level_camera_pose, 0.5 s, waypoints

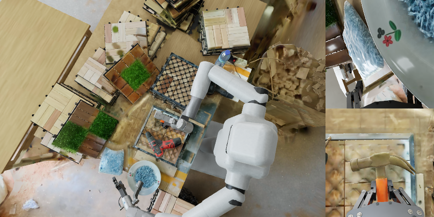R 0 1408 149, -48 86 19, 38 0 93, 20. L -294 1443 -230, -51 56 65, 35 83 -44, 72. Camera 1470, 0 99 16, 100 0 0
R500852287452586519538500593020 L427861192449556565535583456072

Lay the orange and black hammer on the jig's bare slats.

R499856287451585519538501592000 L427864193449556565535583456072
